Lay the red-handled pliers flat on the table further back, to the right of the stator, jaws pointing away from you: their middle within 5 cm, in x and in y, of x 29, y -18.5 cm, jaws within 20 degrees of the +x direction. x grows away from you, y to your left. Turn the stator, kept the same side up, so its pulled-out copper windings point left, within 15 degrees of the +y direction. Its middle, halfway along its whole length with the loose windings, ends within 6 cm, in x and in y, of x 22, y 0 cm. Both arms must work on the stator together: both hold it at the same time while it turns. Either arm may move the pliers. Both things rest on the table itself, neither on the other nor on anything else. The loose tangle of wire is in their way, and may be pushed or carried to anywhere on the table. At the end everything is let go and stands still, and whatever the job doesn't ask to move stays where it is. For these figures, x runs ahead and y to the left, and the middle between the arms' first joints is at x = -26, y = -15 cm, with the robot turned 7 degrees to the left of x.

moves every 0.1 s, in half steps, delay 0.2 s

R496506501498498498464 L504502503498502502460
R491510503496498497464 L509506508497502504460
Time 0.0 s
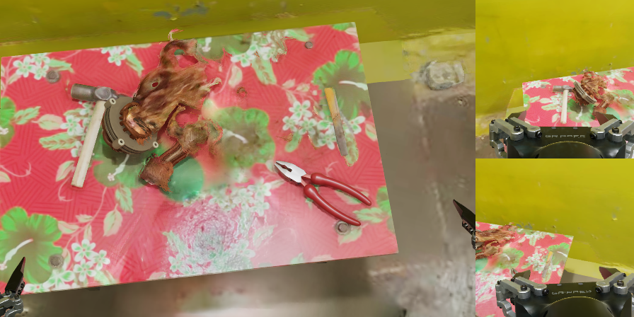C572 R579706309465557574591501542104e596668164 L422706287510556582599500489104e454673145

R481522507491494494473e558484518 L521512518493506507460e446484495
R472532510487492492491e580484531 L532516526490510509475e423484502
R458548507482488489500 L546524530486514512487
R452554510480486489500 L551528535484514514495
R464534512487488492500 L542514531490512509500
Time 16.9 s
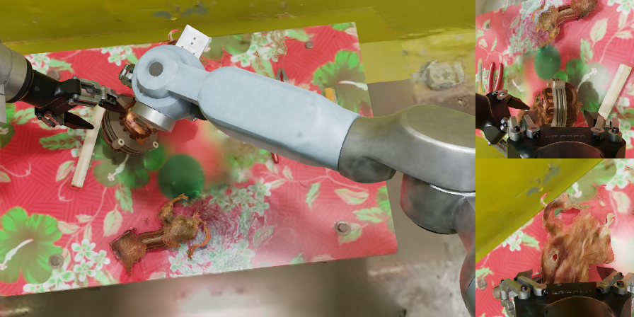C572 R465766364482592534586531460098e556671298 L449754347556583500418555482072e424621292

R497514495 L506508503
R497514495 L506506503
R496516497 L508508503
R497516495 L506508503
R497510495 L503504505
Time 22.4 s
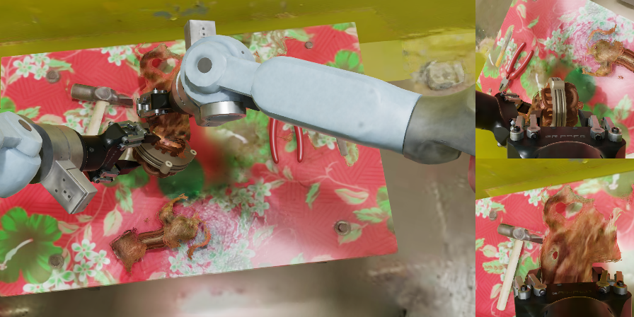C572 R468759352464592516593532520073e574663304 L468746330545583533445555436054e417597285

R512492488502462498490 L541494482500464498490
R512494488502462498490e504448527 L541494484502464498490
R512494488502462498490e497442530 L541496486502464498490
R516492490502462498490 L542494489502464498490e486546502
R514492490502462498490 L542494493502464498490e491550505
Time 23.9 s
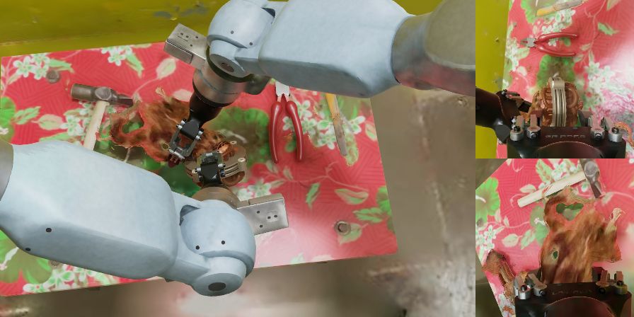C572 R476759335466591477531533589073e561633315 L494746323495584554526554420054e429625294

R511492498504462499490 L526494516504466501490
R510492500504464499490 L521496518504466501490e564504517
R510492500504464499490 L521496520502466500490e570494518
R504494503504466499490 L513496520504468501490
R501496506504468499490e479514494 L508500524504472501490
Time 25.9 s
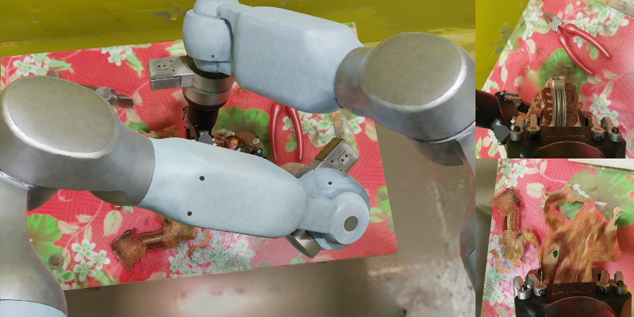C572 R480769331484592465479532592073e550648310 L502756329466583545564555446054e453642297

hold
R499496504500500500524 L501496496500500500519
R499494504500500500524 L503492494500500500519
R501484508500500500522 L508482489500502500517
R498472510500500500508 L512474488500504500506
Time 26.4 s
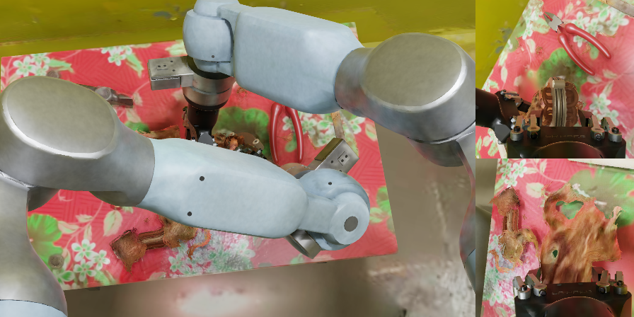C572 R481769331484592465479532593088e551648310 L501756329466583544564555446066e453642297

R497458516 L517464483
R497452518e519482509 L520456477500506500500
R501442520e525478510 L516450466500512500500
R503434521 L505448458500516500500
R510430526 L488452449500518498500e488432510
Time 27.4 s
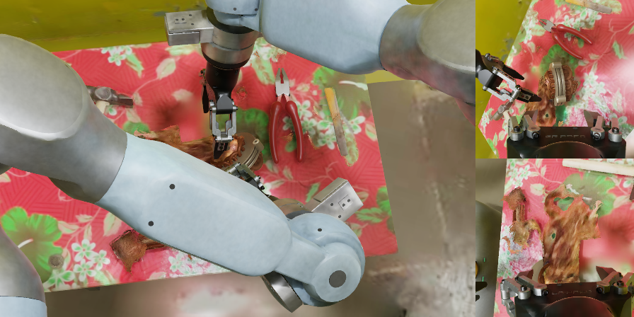C572 R489751339484592465480532593096e561638315 L500738314473583549554555436072e449626299

R497476508 L493490491502506500500
R495478505 L496494489
R497476506 L494494487500504500500
R497476506 L494490489500506500500e502478500
R495480505 L495492493e504480501
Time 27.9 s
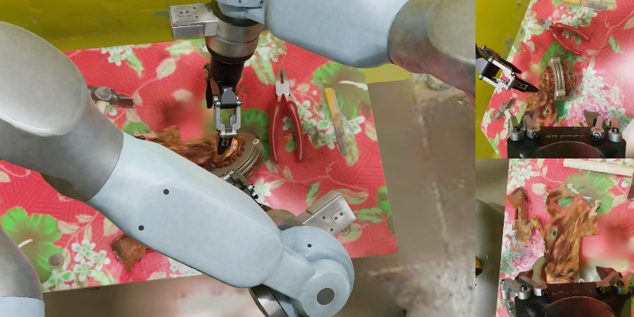C572 R491748340484592465480532593096e563636315 L499736311475583550552555435072e450621300

R491484505 L498496498
R490486500
R489486502
R489486502 L503498496
R489486502 L503498496
R492490501
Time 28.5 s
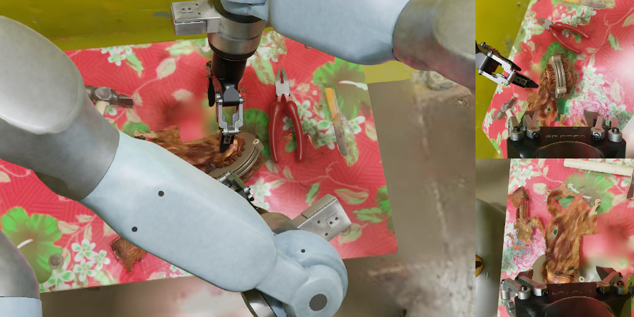C572 R491747340484592465480532593096e563635315 L498736311476583550551555434072e449619300

R494496499
R496498499
hold
hold
hold
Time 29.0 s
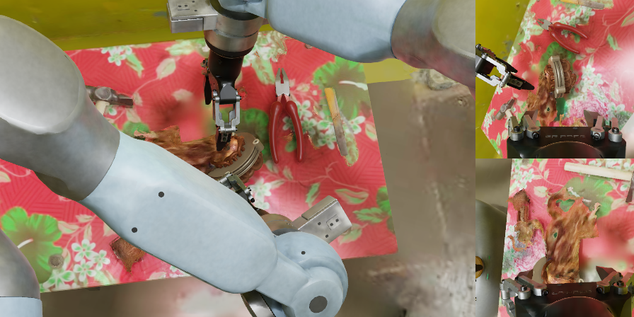C572 R490746340484592465479532592096e563634315 L498736310476583551551555434072e450619300

hold
hold
hold
hold
hold
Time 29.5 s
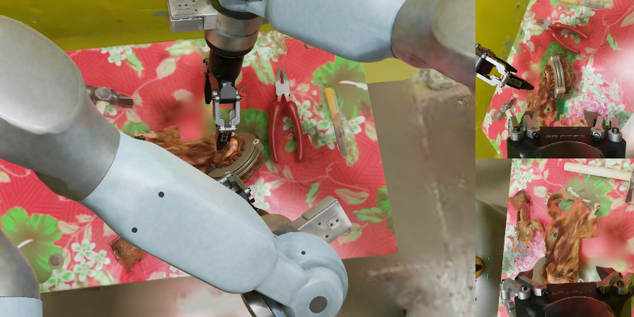C572 R490746340484592465479532593096e563634315 L498736310476583551551555434072e450619300

hold
hold
hold
hold
hold
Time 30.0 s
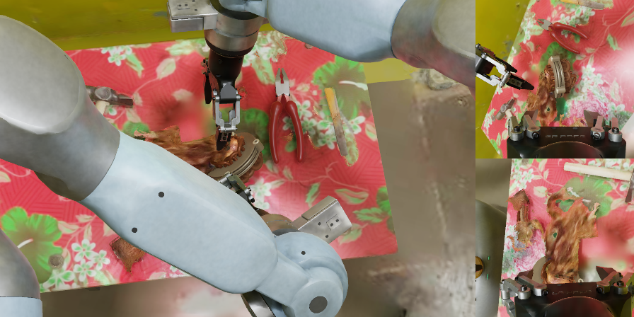C572 R490746341484592465479532593096e563634315 L498735310476583551551555434072e450619300

done
